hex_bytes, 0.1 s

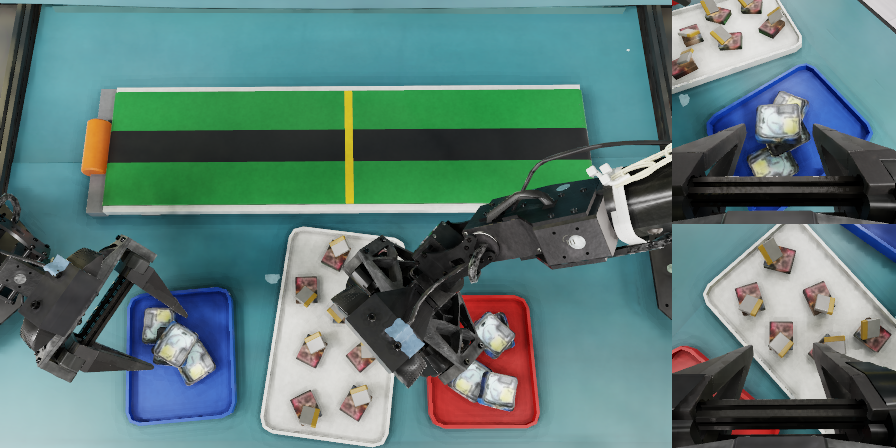R 42 628 52, -42 83 -36, -66 -1 76, 50. L -196 634 56, 70 59 -40, -50 0 -87, 60. Camera 685, 0 96 28, 100 0 0

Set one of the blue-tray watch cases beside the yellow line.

8008008008008008003A98047FC804800800800173
